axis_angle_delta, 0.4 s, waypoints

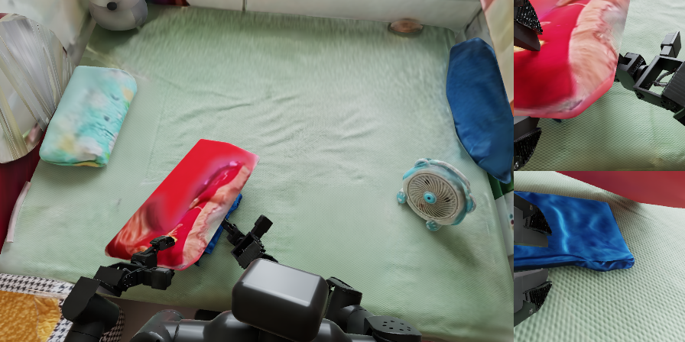R 428 179 28, 62 44 -65, -26 -67 -70, 27. L 246 319 215, 46 -40 -79, -88 -7 -47, 69. Camera 27 52 1344, 44 2 -90, 9 -100 2

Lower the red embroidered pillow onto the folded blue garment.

right position: -2.7 -3.3 2.0; rotation: -0.35 0.86 0.36 0.7; gripper: 3.5
left position: -0.2 -0.2 -0.4; rotation: -0.11 -0.95 0.28 0.1; gripper: 3.3
